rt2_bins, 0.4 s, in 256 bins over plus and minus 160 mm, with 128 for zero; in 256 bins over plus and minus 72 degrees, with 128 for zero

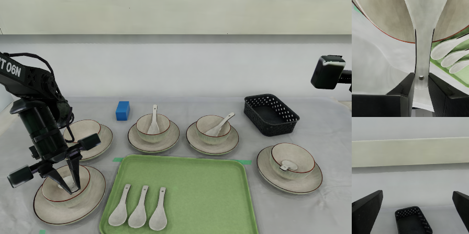R 382 -329 353, 100 -3 -2, -3 -100 -4, 83. L 225 259 117, -42 -40 -82, 68 -73 1, 16. Camera -104 24 552, 81 1 -59, 2 -100 0

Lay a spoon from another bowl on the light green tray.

0 128 128 128 128 128 128 0 133 121 152 124 114 102 255
